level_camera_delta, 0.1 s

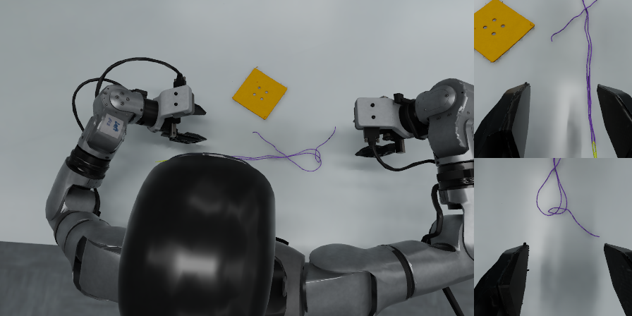R 227 603 216, -45 89 2, 3 -1 100, 59. L -72 646 255, 78 62 3, 6 -2 -100, 52. Camera 728, 0 96 28, 100 0 0

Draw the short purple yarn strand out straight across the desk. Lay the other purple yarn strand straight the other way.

R485531506500466479493 L560522494502531507495
